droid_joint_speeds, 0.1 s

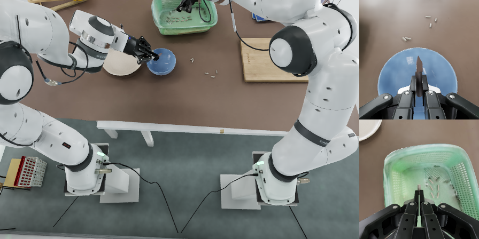R joints 19 30 12 -91 28 140 -80, 645 33 137, 13 53 -84, 99 -2 14, 4. L joints -29 -8 5 -148 -77 135 125, 417 126 87, 7 -76 -65, -100 -9 1, 11. Camera -199 -11 923, 37 2 -93, 5 -100 0

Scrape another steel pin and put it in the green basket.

[0.06, 0.44, -0.05, 0.50, -0.14, 0.05, 0.09, 1.00, 0.00, 0.00, 0.00, 0.00, 0.00, 0.00, 0.00, 1.00]
